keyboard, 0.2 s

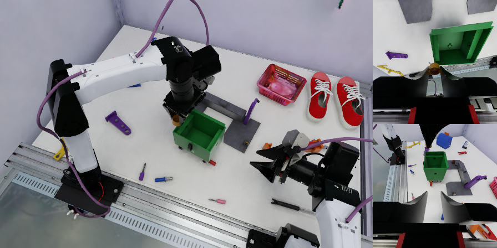R 202 636 287, -81 19 56, 57 -1 82, 38. L -19 628 412, 9 98 15, 78 3 -62, 30. Camera 800, 1 85 53, 100 -1 0

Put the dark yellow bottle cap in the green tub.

R> x1 L> d20 f9 s10 q2 l1 x30
